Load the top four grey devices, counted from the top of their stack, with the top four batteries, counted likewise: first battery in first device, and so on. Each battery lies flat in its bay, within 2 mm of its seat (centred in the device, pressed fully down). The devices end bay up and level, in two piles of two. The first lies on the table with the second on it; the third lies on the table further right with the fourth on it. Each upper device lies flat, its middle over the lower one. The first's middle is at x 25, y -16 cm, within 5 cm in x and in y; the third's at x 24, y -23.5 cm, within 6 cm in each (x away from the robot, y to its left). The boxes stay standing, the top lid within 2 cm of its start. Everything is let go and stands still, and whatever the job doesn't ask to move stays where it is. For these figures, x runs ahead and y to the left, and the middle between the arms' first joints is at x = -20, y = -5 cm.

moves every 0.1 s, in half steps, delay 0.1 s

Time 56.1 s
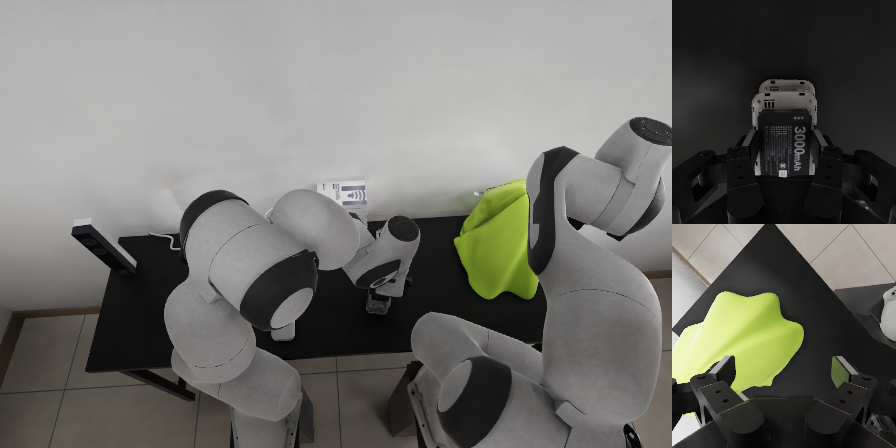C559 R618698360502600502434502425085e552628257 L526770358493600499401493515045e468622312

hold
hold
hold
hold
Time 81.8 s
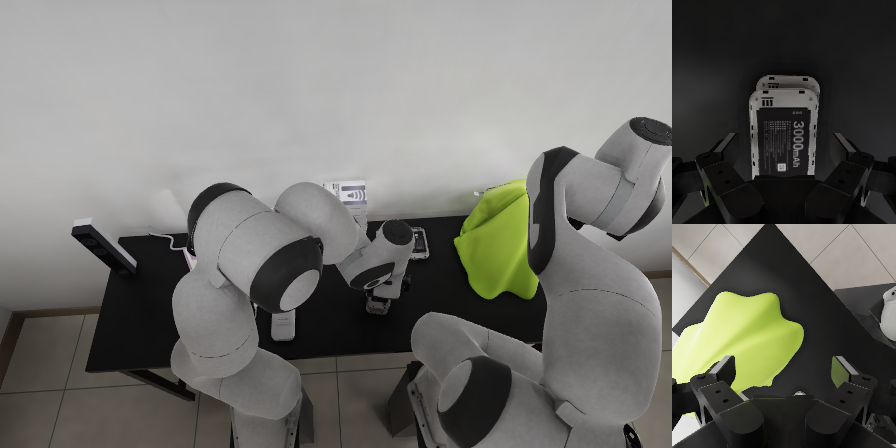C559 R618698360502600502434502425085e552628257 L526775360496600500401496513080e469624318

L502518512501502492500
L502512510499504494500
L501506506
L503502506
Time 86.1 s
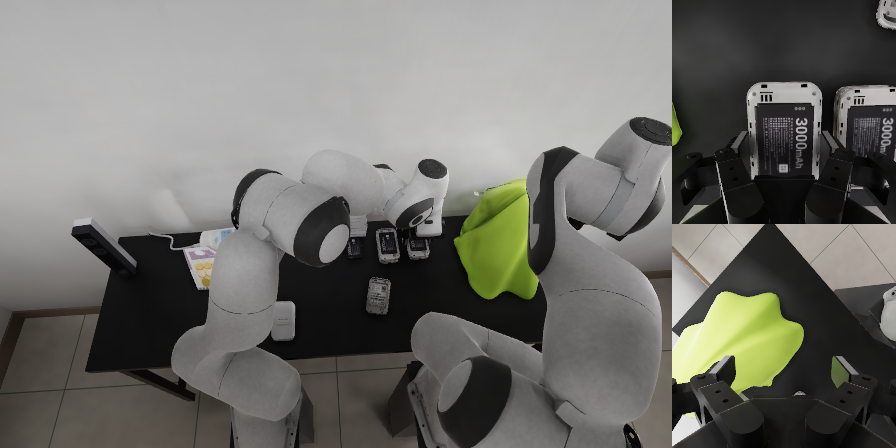C559 R618698360502600502434502425085e552628257 L557773399503600497400503496059e479642341

L505514521505496507490
L501510518507496509490
L501508516507496509490
L500506514507496507490
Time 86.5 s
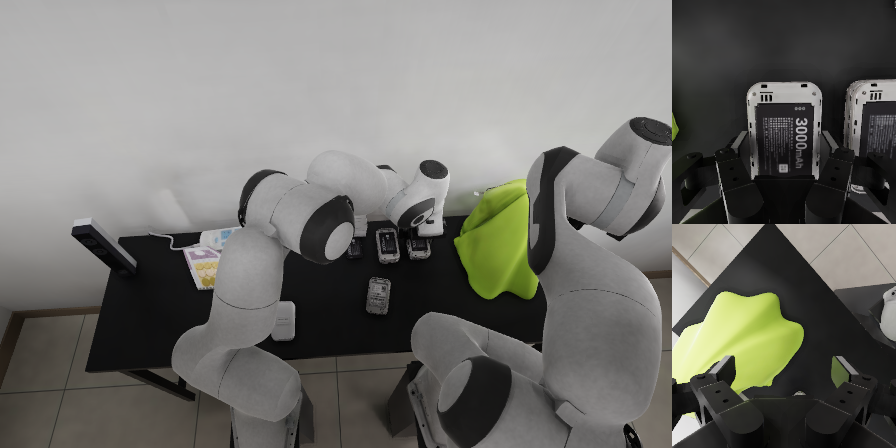C559 R618698360502600502434502425085e552628257 L558776400503600497400503496059e480645343

L502504512507498507490
L500504514507498507490
L500502514507498507490
L500502514507496507490
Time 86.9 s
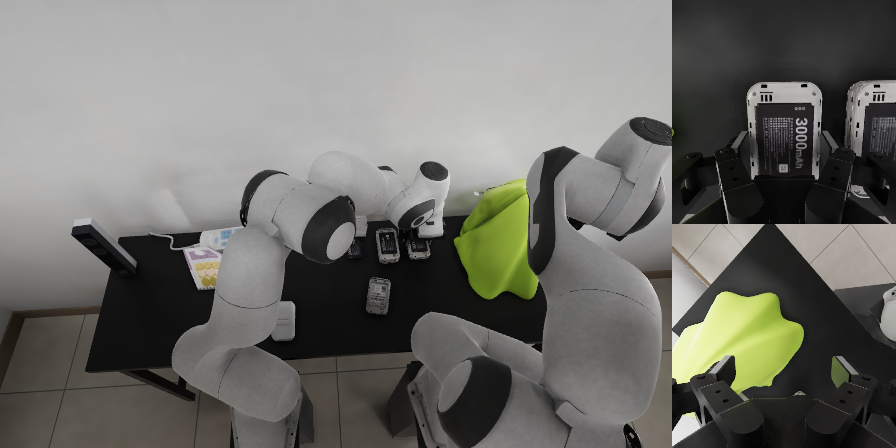C559 R618698360502600502434502425085e552628257 L558777400502600496400502496059e481646344

L500502514507496507490
L500504514507496507490
L500504514507498505490
L500504514507498505490
L500504514507498505490
L500504514507498505490
L500504514507498505490
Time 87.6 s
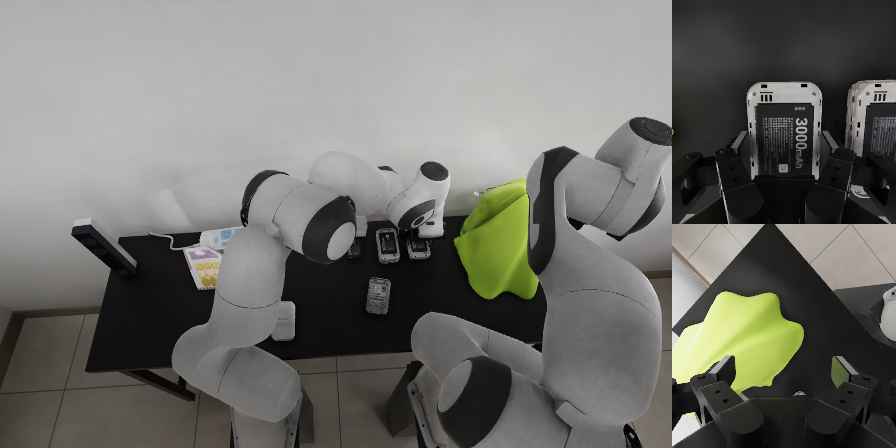C559 R618698360502600502434502425085e552628257 L558778400502600497400502495059e481646344

L502502512507498505490
L501502508505498503490
hold
hold
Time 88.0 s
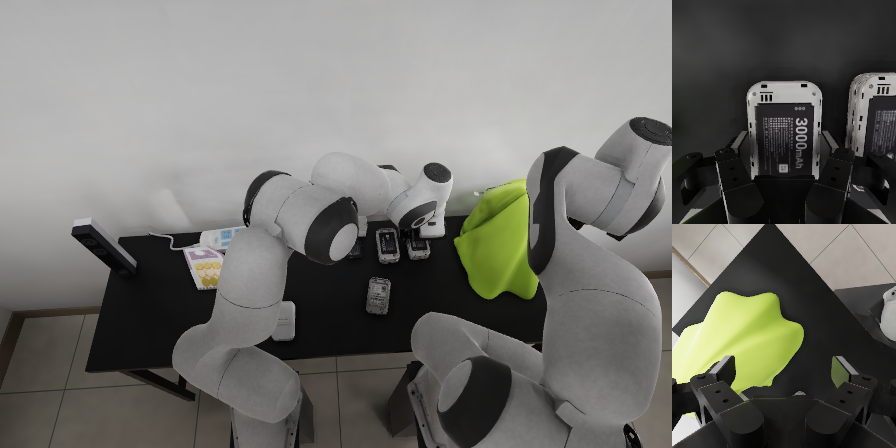C559 R618698360502600502434502425085e552628257 L558778402500600500400500495059e482647344

hold
hold
L498486498500500500520
L498472498500500500520
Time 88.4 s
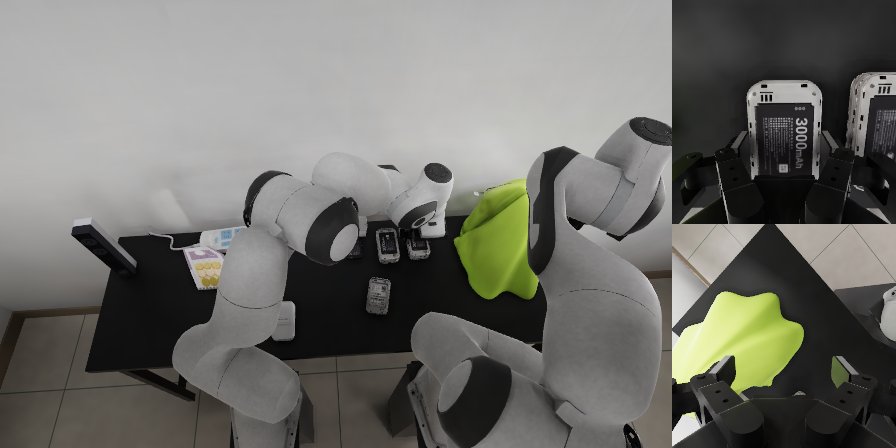C559 R618698360502600502434502425085e552628257 L558778402500600500400500494059e482647344

L498436498500500500520
L498400498500500500515
L497386492
L494386487
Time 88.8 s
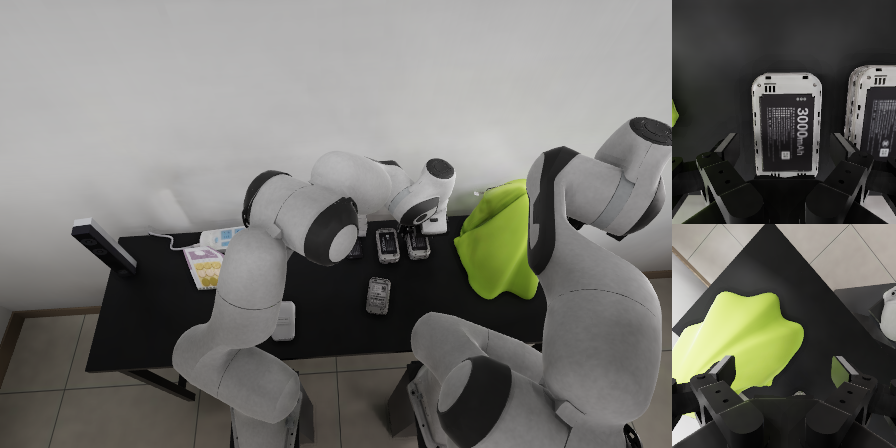C559 R618698360502600502434502425085e552628257 L559773404499600501400499494080e482645342

L491416481
L490450477494500499500
L488476476491500497500
L490490475491500497500
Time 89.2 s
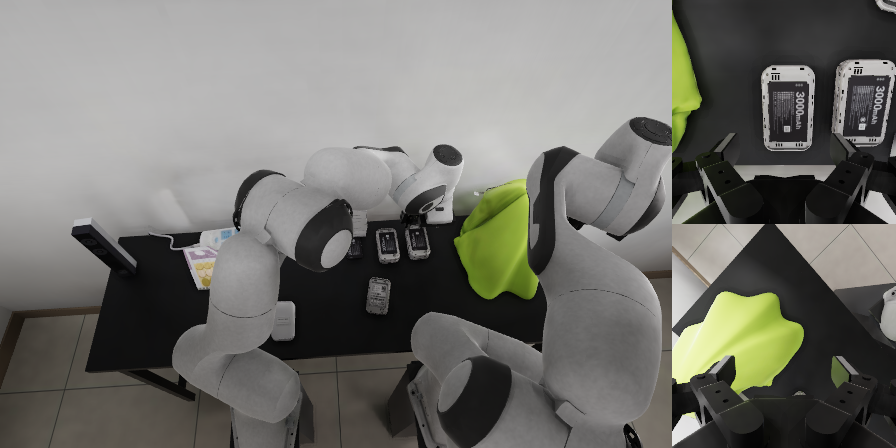C559 R618698360502600502434502425085e552628257 L559762405498600504400499494080e480640338

L492490475491500497500
L492490477491502497500
L493490479493502497500
L492490485
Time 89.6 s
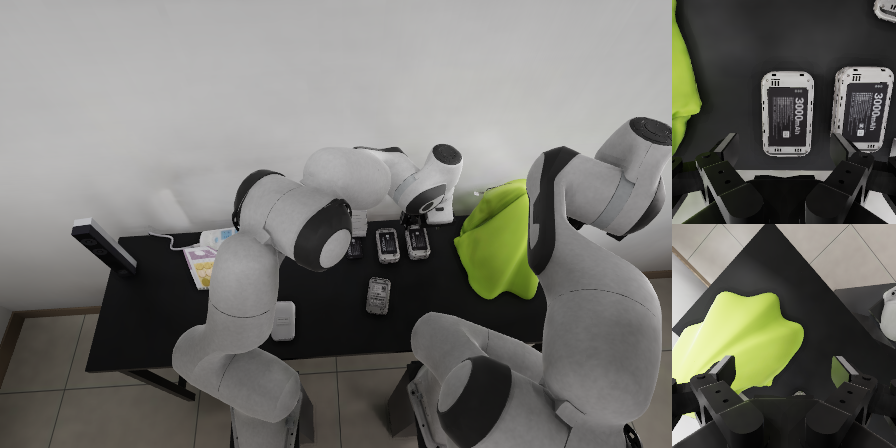C559 R618698360502600502434502425085e552628257 L559762403499600501400499493080e479640338

L491490491
L493490495
L498494498
hold
